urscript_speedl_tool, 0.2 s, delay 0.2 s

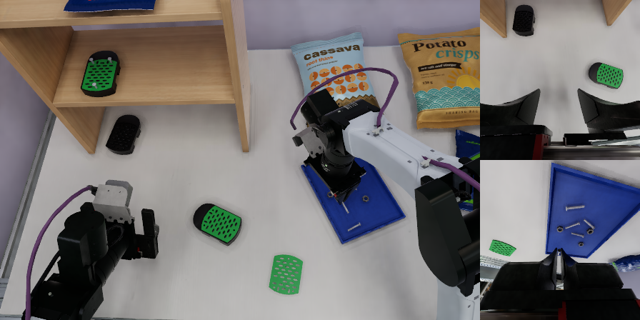R 146 803 324, -2 100 2, 84 0 54, 6. L -272 765 258, 12 58 81, 99 0 -15, 82. Camera 852, -7 88 46, 100 8 0

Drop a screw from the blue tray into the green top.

speedl(in_tool([0.069, -0.105, -0.022, 0.02, 0.66, -0.20]), a=5) # right
rq_move(255) # right
speedl(in_tool([0.000, 0.000, 0.000, 0.00, 0.00, 0.00]), a=5) # left
rq_move(17) # left
